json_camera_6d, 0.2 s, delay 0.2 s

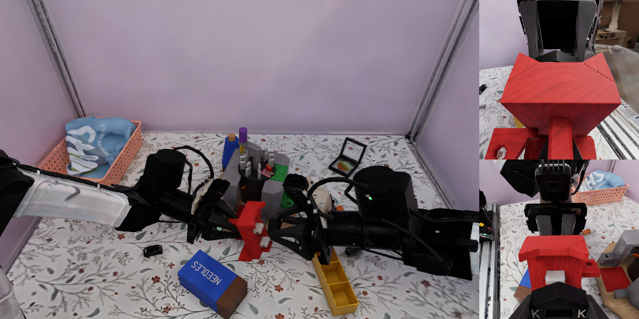R 71 119 564, -86 6 50, 36 -61 71, 44. L 2 136 609, 93 34 -17, -36 61 -71, 14. Camera 679, 0 -76 -65
{"right": {"position": [0.071, 0.119, 0.564], "rotation": [-0.348, -0.791, -0.503, 0.362, -0.608, 0.707], "gripper": 0.044}, "left": {"position": [0.002, 0.136, 0.609], "rotation": [0.134, -0.715, -0.686, -0.355, 0.612, -0.707], "gripper": 0.014}}

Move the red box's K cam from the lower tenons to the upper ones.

{"right": {"position": [0.071, 0.123, 0.567], "rotation": [-0.359, -0.793, -0.492, 0.367, -0.605, 0.707], "gripper": 0.000}, "left": {"position": [0.002, 0.137, 0.611], "rotation": [0.139, -0.720, -0.680, -0.357, 0.604, -0.712], "gripper": 0.000}}
